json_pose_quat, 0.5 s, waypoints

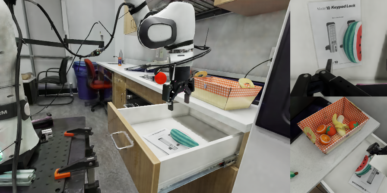R 544 -33 210, 16 4 -99, 96 23 16, 88. Camera 213 -466 396, 38 88 -28, 93 -38 6
{"arm": {"position": [0.544, -0.033, 0.210], "rotation": [0.047, 0.618, 0.782, 0.066], "gripper": 0.088}}

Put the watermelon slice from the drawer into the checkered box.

{"arm": {"position": [0.560, -0.042, 0.202], "rotation": [0.059, 0.604, 0.792, 0.069]}}
